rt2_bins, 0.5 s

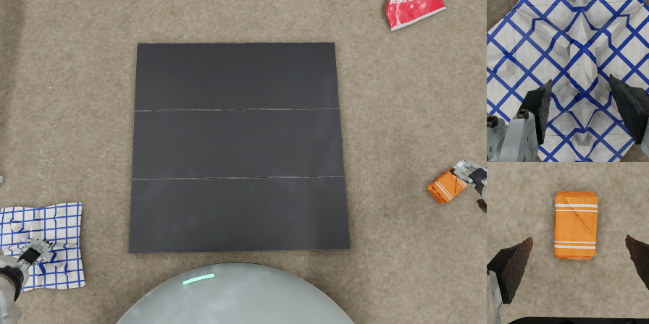R 302 -529 75, 16 -26 -95, -85 -53 0, 82. L 249 404 30, 24 24 -94, 70 -72 -1, 52. Camera 287 -38 732, 17 -3 -99, -9 -100 2

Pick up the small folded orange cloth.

0 128 128 128 128 128 128 48 138 112 178 131 123 112 104
